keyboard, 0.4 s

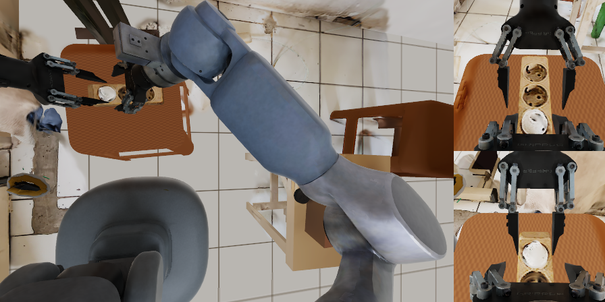R -176 500 141, -66 75 -6, -8 0 100, 79. L -199 494 140, 64 76 6, 9 0 -100, 47. Camera 1011, 20 98 0, 98 -20 0

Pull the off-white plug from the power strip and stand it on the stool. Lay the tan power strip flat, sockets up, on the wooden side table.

R> a7 f9 s1 x1 L> x1
